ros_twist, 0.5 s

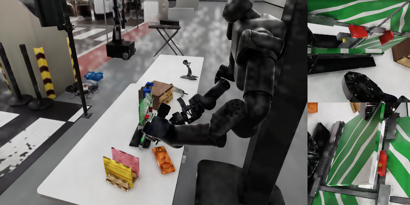R 400 90 62, 81 46 -36, 49 -87 0, 0. L 438 195 128, 33 -71 -63, -90 -2 -44, 7. Camera 221 1039 797, 19 -85 -50, -98 -21 0

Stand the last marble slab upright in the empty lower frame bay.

right_twist: {linear: {x: 0.046, y: 0.005, z: 0.001}, angular: {x: 0.00, y: -0.01, z: 0.04}}
right_gripper: {position: 0.000}
left_twist: {linear: {x: -0.003, y: 0.000, z: -0.024}, angular: {x: 0.00, y: 0.00, z: 0.00}}
left_gripper: {position: 0.000}
